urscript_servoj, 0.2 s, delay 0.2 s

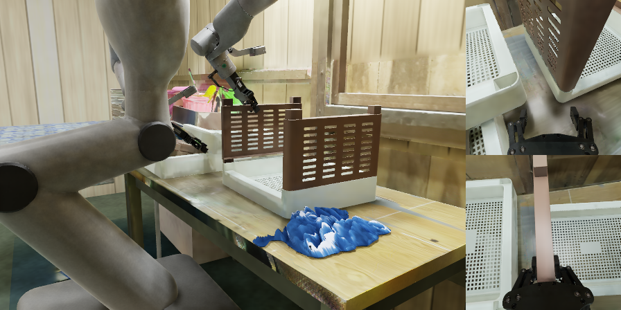R joints 98 5 -120 -119 144 -38 -79, 350 22 241, 62 -2 -78, -4 -100 0, 26. L joints -21 55 111 -124 -39 -12 65, 201 87 116, 74 -32 -59, -39 -92 1, 70. Camera -290 -981 324, 48 85 -20, 87 -49 -1
servoj([1.7028, 0.0803, -2.0923, -2.0711, 2.5159, -0.6695, -1.3784]) # right
rq_move(163) # right
servoj([-0.3695, 0.9555, 1.9420, -2.1657, -0.6840, -0.2035, 1.1399]) # left
rq_move(0) # left

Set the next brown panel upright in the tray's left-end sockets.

servoj([1.6552, 0.0940, -2.1020, -2.0628, 2.4548, -0.6707, -1.3891]) # right
rq_move(255) # right
